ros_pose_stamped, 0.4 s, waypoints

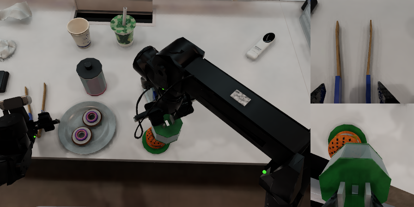R 269 -46 157, -1 0 -100, 38 -92 -1, 32. L 327 365 40, 80 23 -55, 27 -96 0, 57. Camera 8 -6 737, 47 -1 -88, 1 -100 2
right_pose: {position: {x: 0.2688, y: -0.0456, z: 0.1567}, orientation: {x: -0.981, y: -0.195, z: 0.006, w: 0.002}}
right_gripper: {position: 0.0318}
left_pose: {position: {x: 0.3271, y: 0.3649, z: 0.0395}, orientation: {x: -0.873, y: -0.123, z: -0.467, w: 0.064}}
left_gripper: {position: 0.0569}

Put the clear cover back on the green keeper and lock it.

right_pose: {position: {x: 0.2672, y: -0.0289, z: 0.1521}, orientation: {x: -0.982, y: -0.188, z: -0.003, w: -0.002}}
right_gripper: {position: 0.0218}
left_pose: {position: {x: 0.3265, y: 0.3650, z: 0.0388}, orientation: {x: -0.873, y: -0.122, z: -0.468, w: 0.062}}
left_gripper: {position: 0.0566}
